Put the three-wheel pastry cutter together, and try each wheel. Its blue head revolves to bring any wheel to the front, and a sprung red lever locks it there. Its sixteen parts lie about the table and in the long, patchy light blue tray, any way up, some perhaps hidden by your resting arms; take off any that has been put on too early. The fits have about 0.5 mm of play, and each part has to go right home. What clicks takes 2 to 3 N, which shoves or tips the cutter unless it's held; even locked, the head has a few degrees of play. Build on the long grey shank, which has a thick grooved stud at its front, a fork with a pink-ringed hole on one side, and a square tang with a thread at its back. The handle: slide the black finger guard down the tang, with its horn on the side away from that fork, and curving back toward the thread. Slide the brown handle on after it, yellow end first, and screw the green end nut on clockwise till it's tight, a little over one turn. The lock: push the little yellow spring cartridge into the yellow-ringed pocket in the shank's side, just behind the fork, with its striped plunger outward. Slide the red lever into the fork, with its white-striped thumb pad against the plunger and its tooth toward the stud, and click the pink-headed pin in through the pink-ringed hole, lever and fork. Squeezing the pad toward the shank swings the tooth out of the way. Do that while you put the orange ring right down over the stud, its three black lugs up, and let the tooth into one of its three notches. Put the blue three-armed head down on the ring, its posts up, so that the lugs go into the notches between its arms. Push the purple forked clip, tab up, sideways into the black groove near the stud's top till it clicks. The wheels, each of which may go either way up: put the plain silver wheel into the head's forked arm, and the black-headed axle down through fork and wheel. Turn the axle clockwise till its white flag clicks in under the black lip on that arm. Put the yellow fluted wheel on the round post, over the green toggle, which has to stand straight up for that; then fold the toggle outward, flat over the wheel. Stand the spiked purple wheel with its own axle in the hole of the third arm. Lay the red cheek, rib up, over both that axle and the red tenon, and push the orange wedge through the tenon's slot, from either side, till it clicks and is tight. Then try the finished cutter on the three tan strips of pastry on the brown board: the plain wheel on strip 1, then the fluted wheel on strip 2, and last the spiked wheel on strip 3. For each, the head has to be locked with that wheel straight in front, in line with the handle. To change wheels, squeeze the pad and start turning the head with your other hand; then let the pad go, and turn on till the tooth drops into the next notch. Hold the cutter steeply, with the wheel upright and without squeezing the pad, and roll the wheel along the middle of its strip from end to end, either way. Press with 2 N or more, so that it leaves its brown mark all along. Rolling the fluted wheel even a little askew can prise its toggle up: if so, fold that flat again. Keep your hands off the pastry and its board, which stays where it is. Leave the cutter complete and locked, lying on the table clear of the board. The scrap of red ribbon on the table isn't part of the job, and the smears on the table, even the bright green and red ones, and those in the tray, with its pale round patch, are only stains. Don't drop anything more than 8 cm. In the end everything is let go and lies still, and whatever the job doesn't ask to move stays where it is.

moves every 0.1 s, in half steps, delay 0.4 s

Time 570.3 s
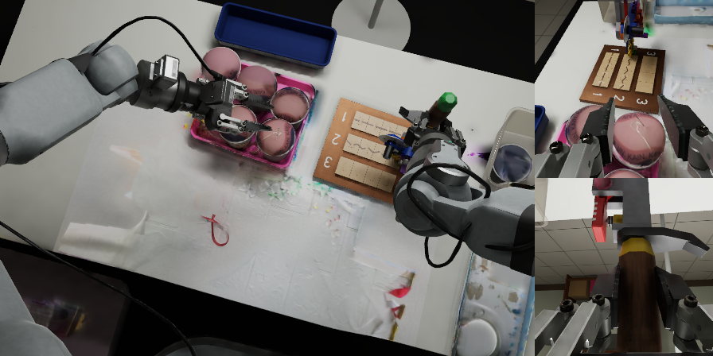C577 R568764338523573564406499534028e617656256 L500780341584555493493499400035e397681290

R467490470502524559490
R470518455500528566490
R467530450497530564490e540552401
R468542445493532563490e530554408
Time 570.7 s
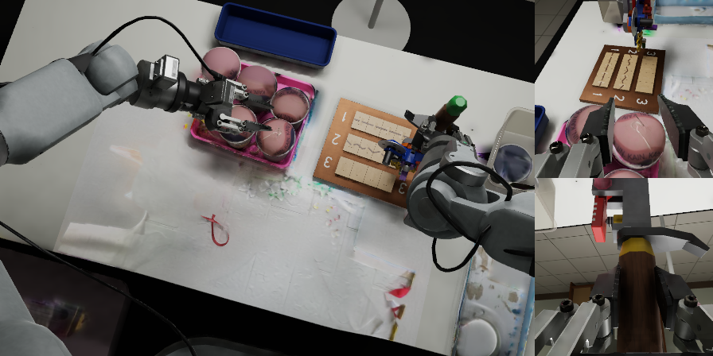C577 R566758333513578561411482542028e624656246 L500780341584555493493499400035e397681290

R468548443489534564490
R472554445484534561490
R476558446481534557490
R477560448479534554490
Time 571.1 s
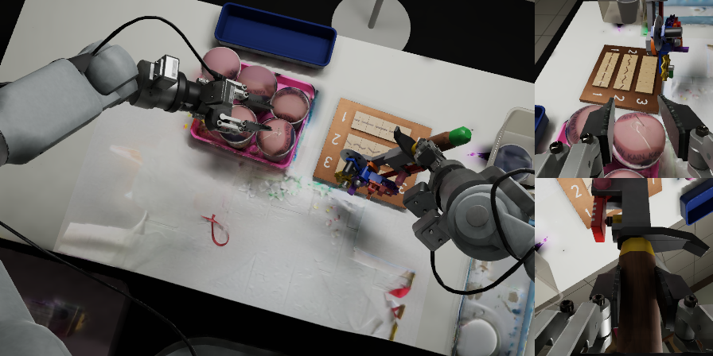C577 R561766322492582557434453559028e630662232 L500780341584555493493499400035e397681290

R478564445475534554490
R479570447470532553490
R481576447468532550490e490550473
R484580452467530546490e485556485
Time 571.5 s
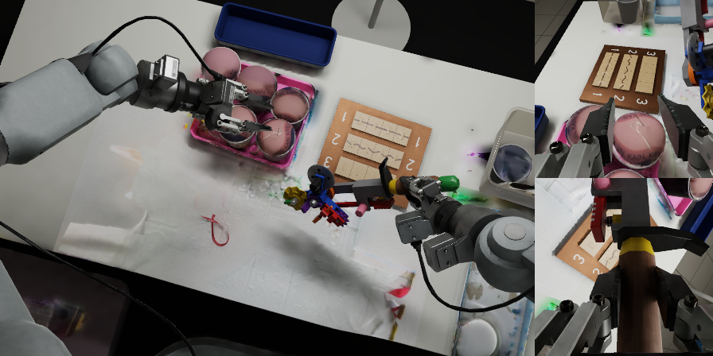C577 R554779308469582548474444579028e633670220 L500780341584555493493499400035e397681290

R480582453464530544490
R485586460462526541490
R488586464459524539490
R497580478471518529490
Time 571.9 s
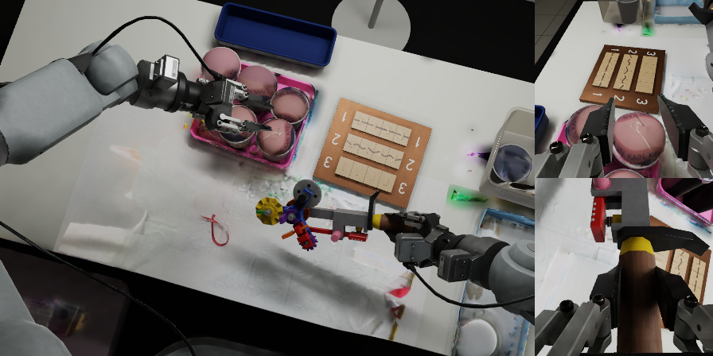C577 R548797293445576535516468593028e630680216 L500780341584555493493499400035e397681290

R504574489481514518490
R504566501491508508490e464556506
R504558509e466550505
R503530514
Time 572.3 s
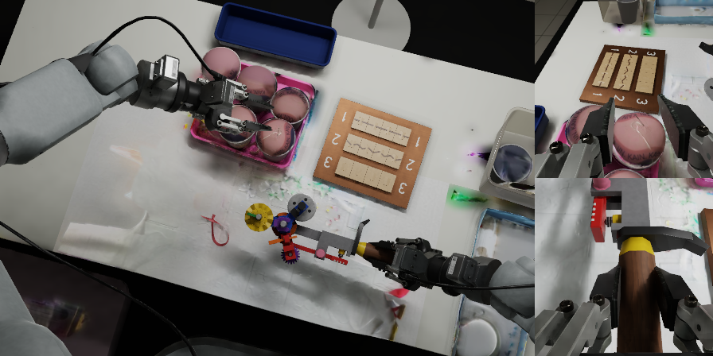C577 R544813285431568525533499594028e624691218 L500780341584555493493499400035e397681290

R503506514
R501494514
R497492515
R497492513
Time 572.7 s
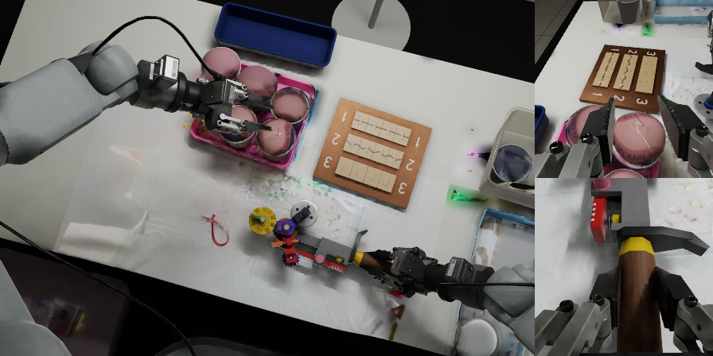C577 R545823283431568525535502593028e620698219 L500780341584555493493499400035e397681290

R495492513
R495492513
R497492513
R497492513
R497492513
R497492513
R497492513
R496494509
R497494507
R497496505
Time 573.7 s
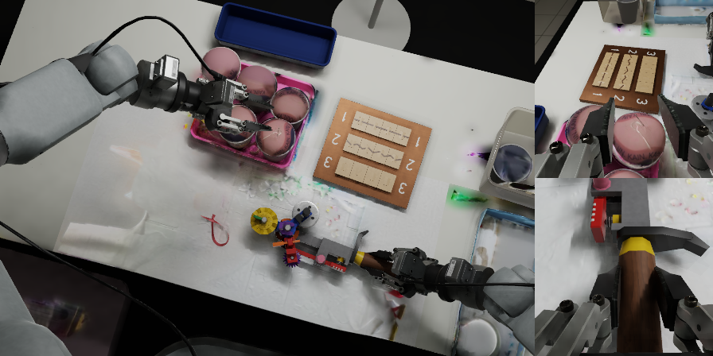C577 R545823284431568525536502593028e619699219 L500780341584555493493499400035e397681290

R499498504
hold
hold
hold
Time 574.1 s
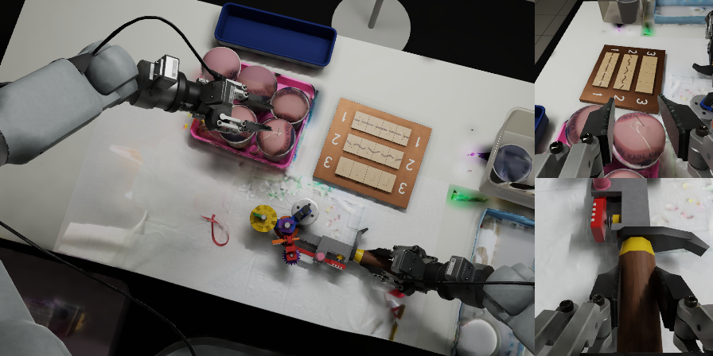C577 R545823285431567525536502593028e619699219 L500780341584555493493499400035e397681290

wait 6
R500504500
R500508500
R502510498
R501512496
R501514494
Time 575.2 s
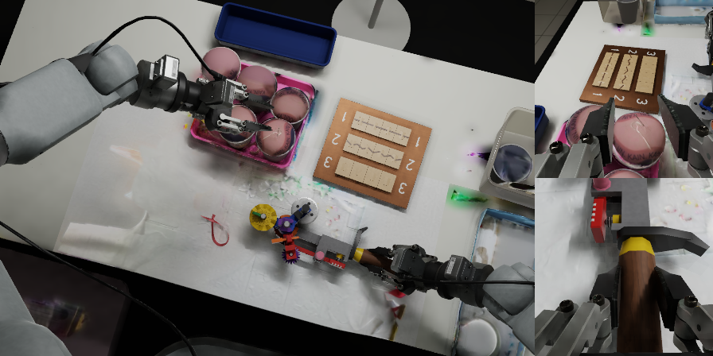C577 R545823285431567526536501593028e619700219 L500780341584555493493499400035e397681290

R499514494
R501514494
R501514494
R501510494
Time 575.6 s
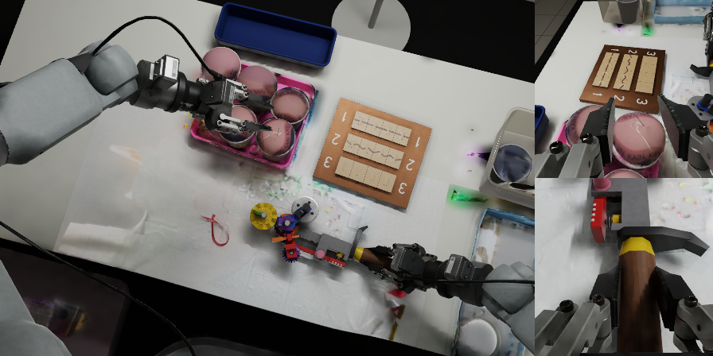C577 R545824286431567526536501593028e618701220 L500780341584555493493499400035e397681290

R500508492
R500500500500500500490
hold
hold
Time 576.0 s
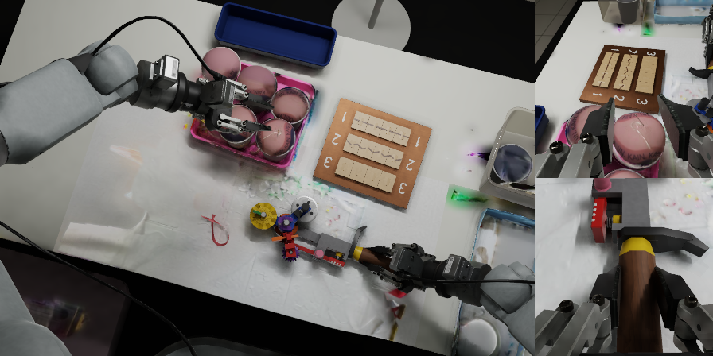C577 R545825286430567526536500593028e617702221 L500780341584555493493499400035e397681290

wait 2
R500502498500500500514
R500502498500500500511
R500502498500500500509
R503504495
R503506493
R505506493
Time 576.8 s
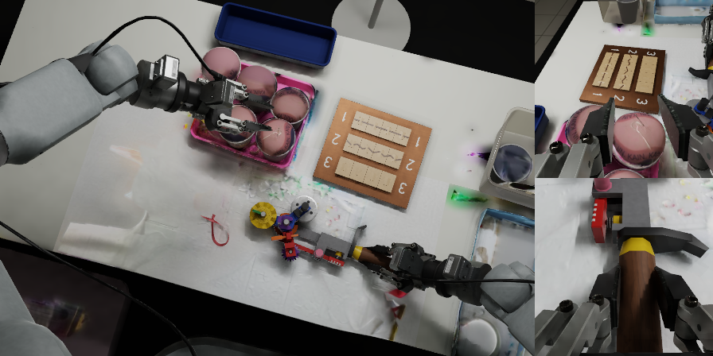C577 R544825287430566527536500593036e617702221 L500780341584555493493499400035e397681290

R505506493
R505506493
R505506493
R505506493
R503506493
R503506495
R503504495
R503502495
R501502496
R499502496
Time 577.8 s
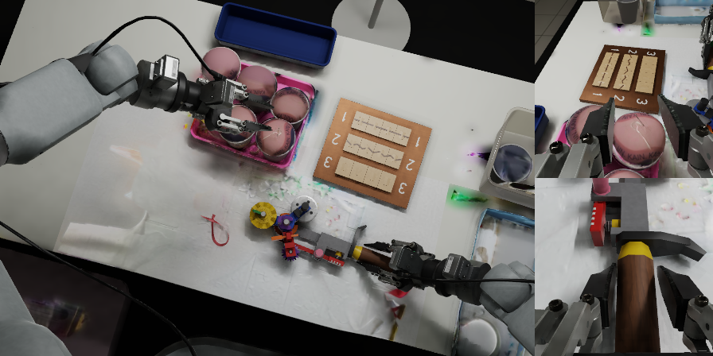C577 R544825287430566527536500593037e617702221 L500780341584555493493499400035e397681290

R499502496
R499502496
R499502496
R499502496
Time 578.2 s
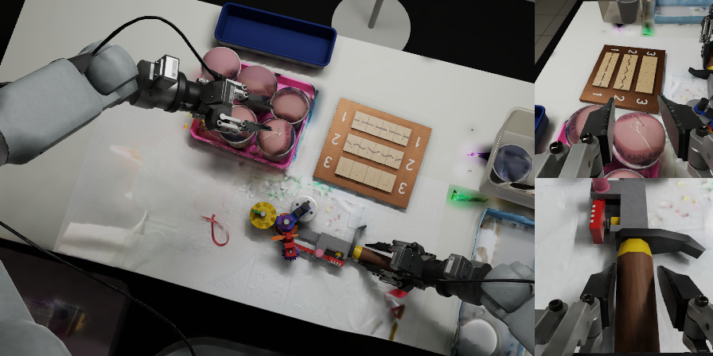C577 R545825286430566527536500593037e617702220 L500780341584555493493499400035e397681290

R499502496
R499502496
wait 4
R519480492 L497514474522516516464
R539460483 L493528448544532532464
R545444489500500498531 L499522429548542535475
R528436496500500498531 L502520424546546533494
R473432510495500485522 L500522424542548532500
R439436519487500470506 L500524424538550533500
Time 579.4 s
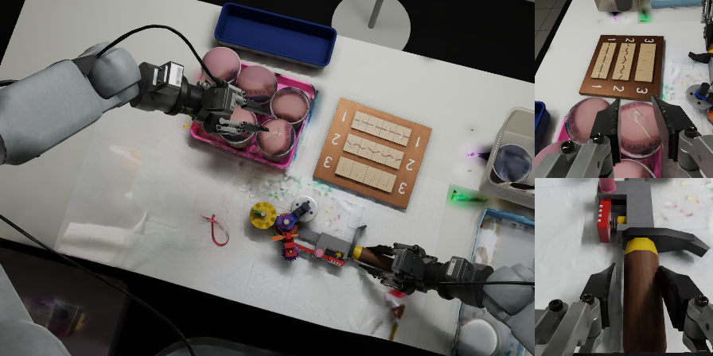C577 R548822284430567526535501594037e620698218 L497784338575566495481513403006e395678290

R397462526487496468500 L498526425534554534500
R399506525487496468500e465540555 L502526424531556532500
R435516510492496481500e470538533 L500528424527558533500
R473500510 L498530423524560534500
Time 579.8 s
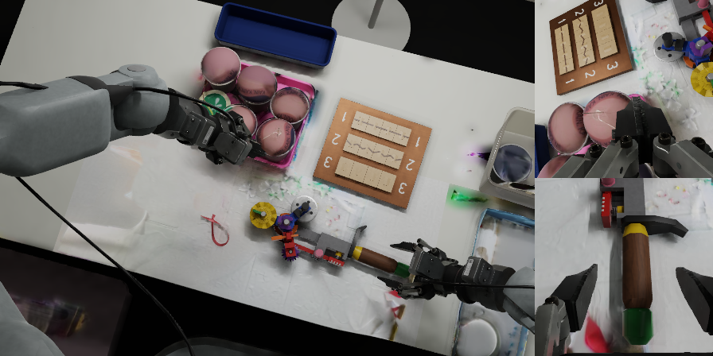C577 R549813284441578522537502593067e625692217 L495791325554584497445532423000e395671292

R509502504 L498528425518562535500e581486554
R505500505 L494530426514564538500e598488557
R503500505 L492534434512562536500
R503500505 L493538436507556535500
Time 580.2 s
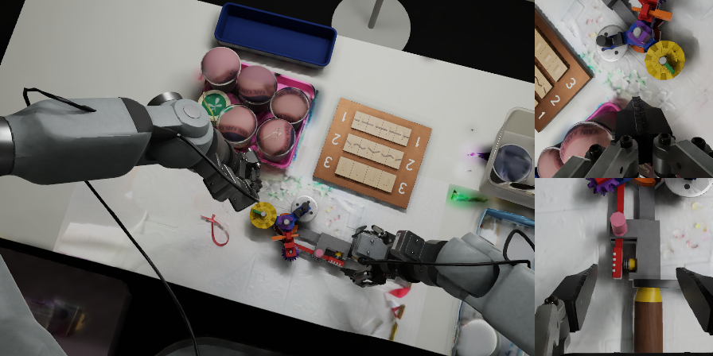C577 R536814286452587516535502594067e622694223 L494797312530595499413527459000e403669299

R503498505 L495556458505536522500
R503498505 L498572482502516510500
R503498505 L489552496
R503498503 L496518499
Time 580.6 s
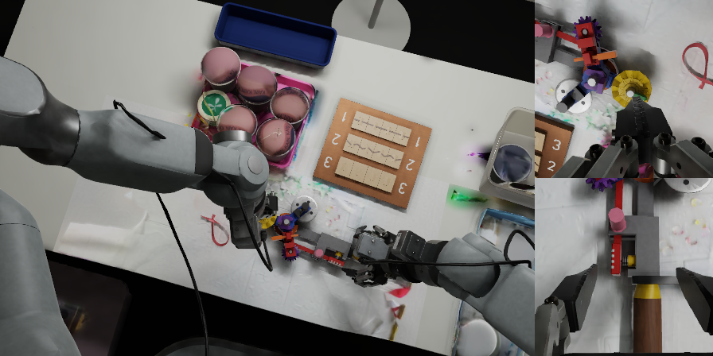C577 R536814286453587516535502594067e622694223 L493803298503600500400503502000e420669307

R503498503
R501498504
R501498504
R501498504
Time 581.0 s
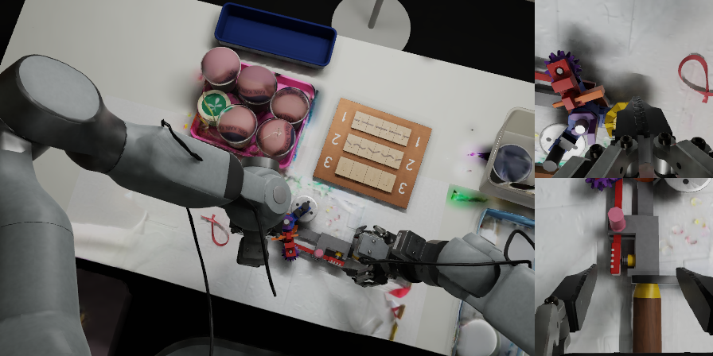C577 R536814286453587516535502594067e622694223 L493812296499600501400499509000e429674309

R501498504
R501498504
R501498504
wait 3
R491518506
R484530510
R481534508
R492526502
R494522499
R492522500
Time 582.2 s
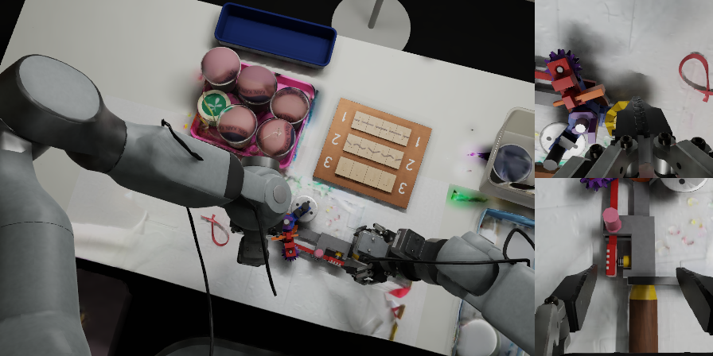C577 R535816288453587516536502593067e621695224 L493812296499600501400499509000e429674309

R490520500
R494518499
R496516499
R493514497
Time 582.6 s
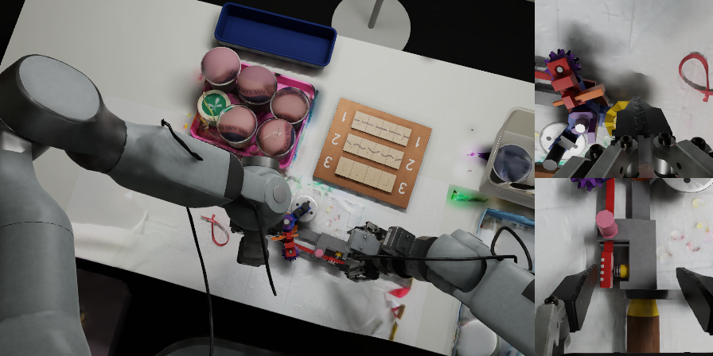C577 R532821289453587516536502593067e617699226 L493812296499600501400499509000e429674309

R495514497
R495512497
R498510498502500500460
R497506497502500500460
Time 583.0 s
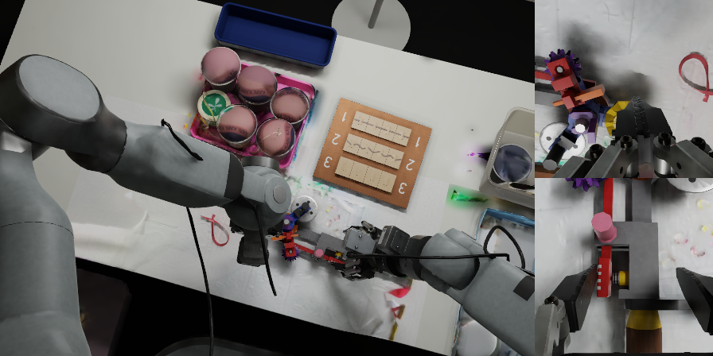C577 R532823290453587516536502593067e616700227 L493812296499600501400499509000e429674309

R499504496500500500460
R499502494498498500460
R499502494498498500460
R499502496498500500460
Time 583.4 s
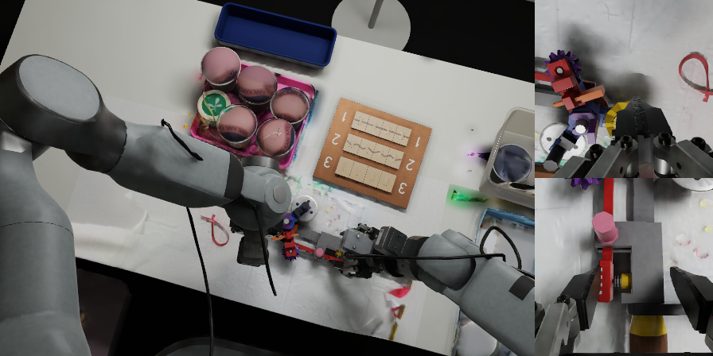C577 R531824290453587518536501593044e615701227 L493812296499600501400499509000e429674309

R499502496
R499502496
hold
hold
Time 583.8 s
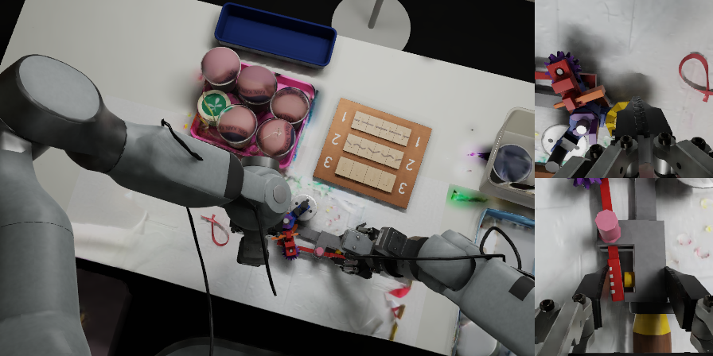C577 R531824290453587517536501593044e615701227 L493812296499600501400499509000e430674309

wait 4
L502520502
L503538503
L502550502
L500552500
L497536513
L493522524
L494510538
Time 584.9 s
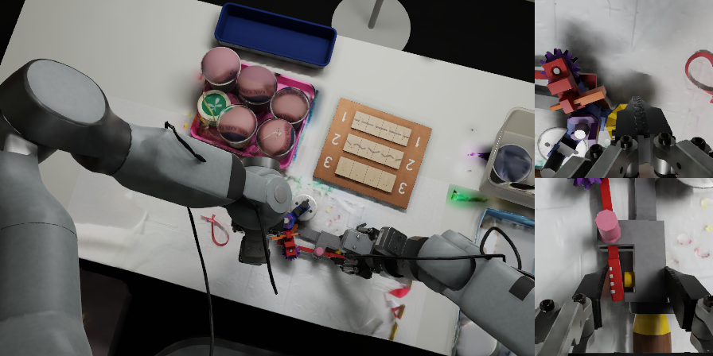C577 R531824290453587517536501593044e615701227 L494818297500600501400500509000e431677308

L499504541
L505500544
L514500546
L519500543
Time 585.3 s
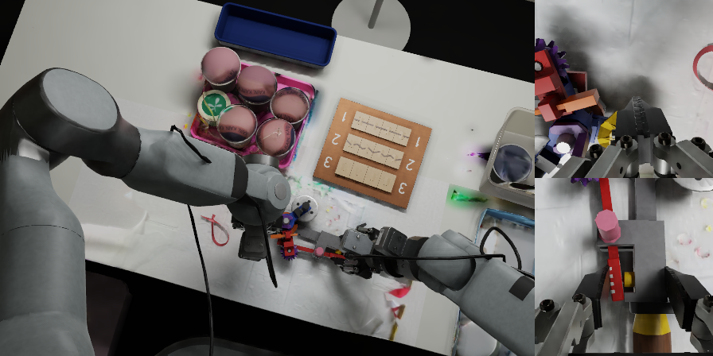C577 R531824290453587517536502593044e615701227 L492823301499600500400499509000e433680308

L525500540
L530500535
L535500531
L538500525
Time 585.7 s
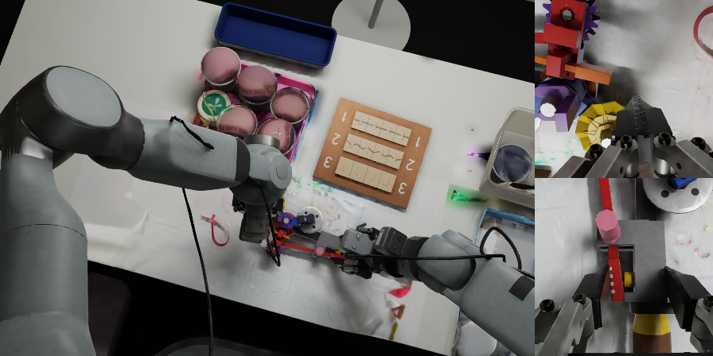C577 R531824290453587517536502593044e615701227 L494823310499600500400499509000e436680308

L539500518
R500502498500498500514 L537502511
R500502498500498500509 L536502507
R500502498500500500507 L529502500
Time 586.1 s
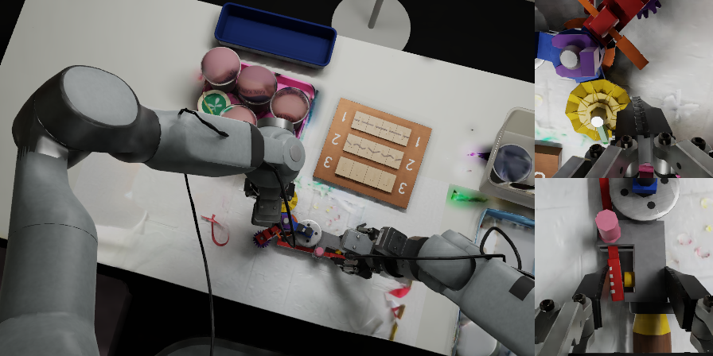C577 R531824290453587517536502593044e615701227 L501823316499600501400499509000e441680308

R501498504 L524500497
R501498504 L519500494
R501498506 L519502494e503516493
R501498506 L513502493e496516493
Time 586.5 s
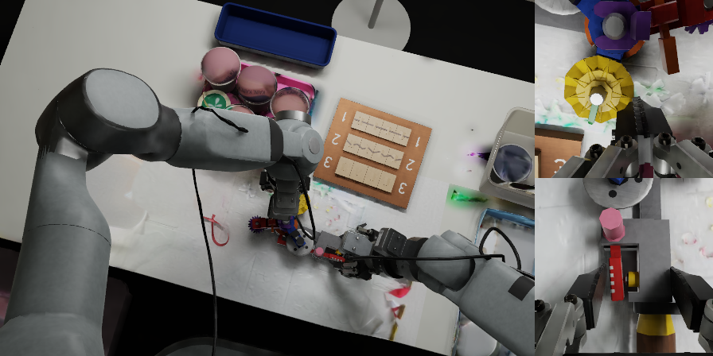C577 R531825289453587516535502594052e615701227 L507823318499600501400499509000e446682308

R501498506 L512502491
R501498506 L511502494
R501498506 L509502494
R501498504 L512500491
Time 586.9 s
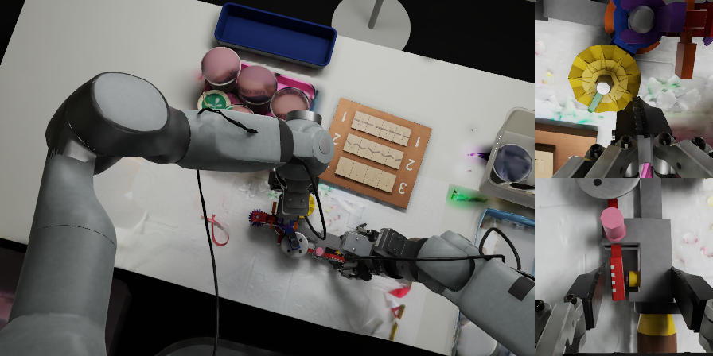C577 R531825289453587516535502594052e615701227 L510823317499600501400499509000e448683308

L512500491e499514494
L513500493e497514495
L507502492
L499502496
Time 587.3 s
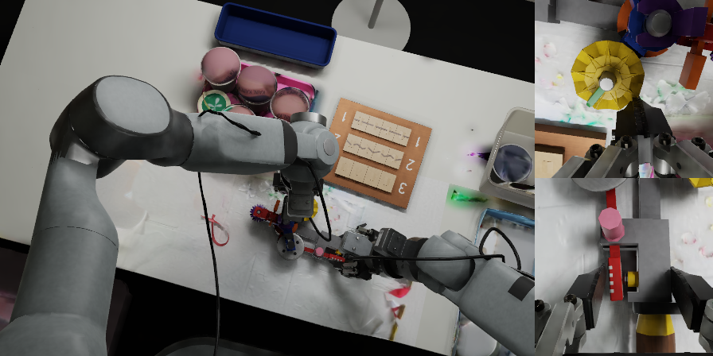C577 R531825289453587516536502593052e615701227 L512823317499600501400499509000e448685307

L497502497
L499502496
L499502496
L499502496
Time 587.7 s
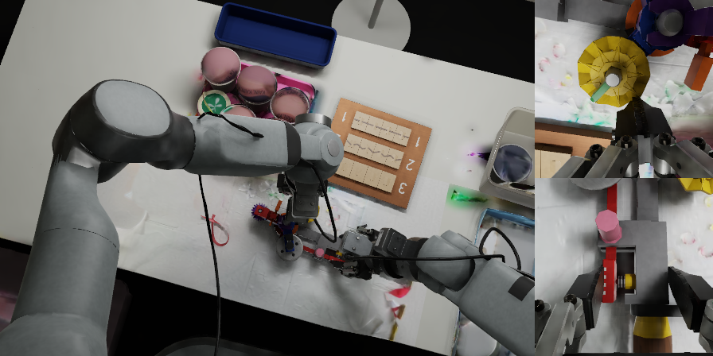C577 R531825289453587516536502593052e615701227 L513823316499600501400499509000e448686306

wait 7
R500500500500500500508 L494470499
R500500500500500500508 L488442501
R507484496500500500506 L491406504501500496500
R515470493 L493388504
R527452492500500502489 L495392507500488490536
R531442491503498503489 L499406513497478484536
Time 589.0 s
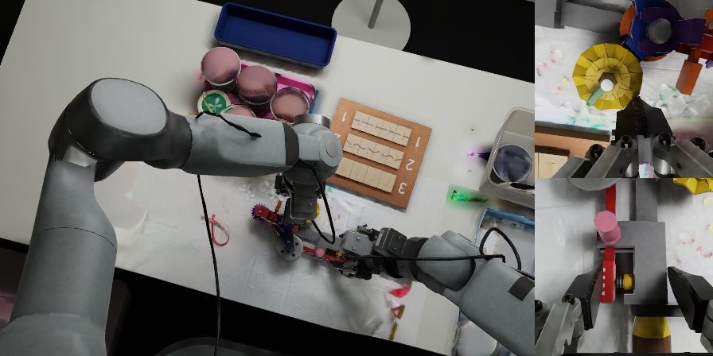C577 R531824289453587517536502593058e616701226 L511818315499600500400499509000e445683307

R557448490507498515492 L487434527495462477529
R575458488512500528500 L489450537493450469511
R599512485510502529500 L482464541489442466500
R594556480508500527500 L484470538484442464500
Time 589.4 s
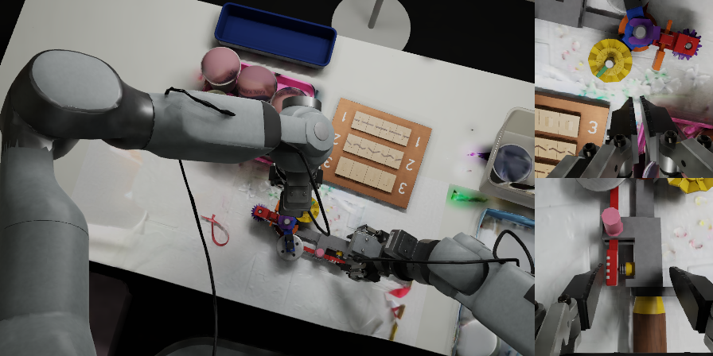C577 R536817287452586517536501593051e620696222 L510799316505600499400505501025e431673309

R560552485501500514500e481536488 L482474541480442465500
R535530493e490518490 L482474541476442466500
R503504503 L479476545473444467500
R498502500 L477476548471446467500e452504465
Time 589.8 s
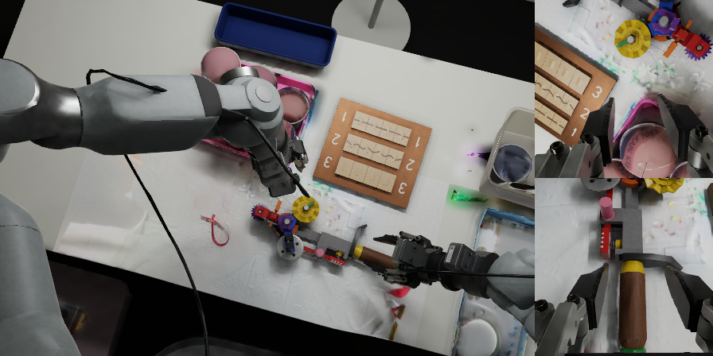C577 R551815285433570523534501594049e624693215 L507790323532595497414528457035e411672302

L476478550467448468500e463506471
L473480549465452471500
L473486549461454471500
L473486547459456470500
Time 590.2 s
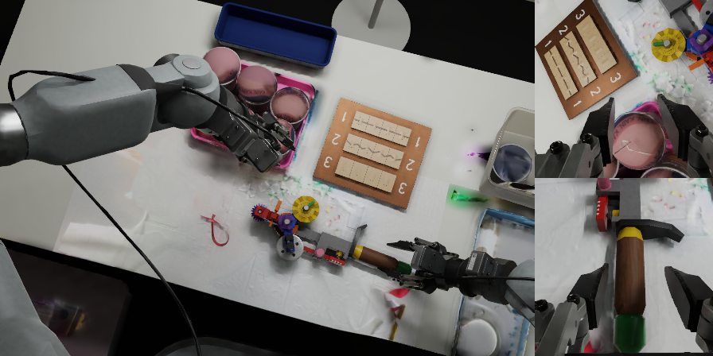C577 R554817285433570523534502594049e623695214 L505785329554584494441533426035e400674295

L471492547456460468500
L469496547453462469500
L478504533472476483500
L487508517495492497500
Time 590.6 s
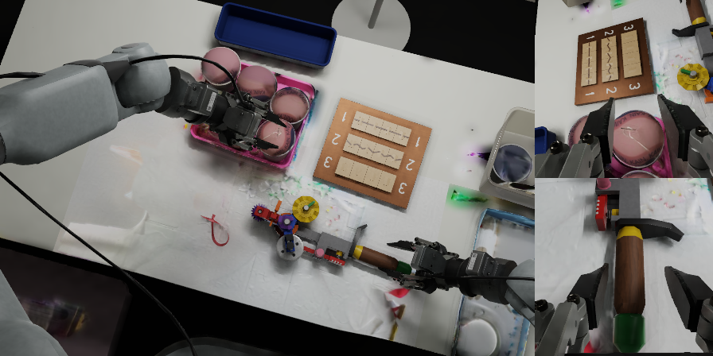C577 R554817285433570523534502594049e623695214 L502780337576564492478514403035e396678290

L499498506
L499498506
L499498504
L499498504
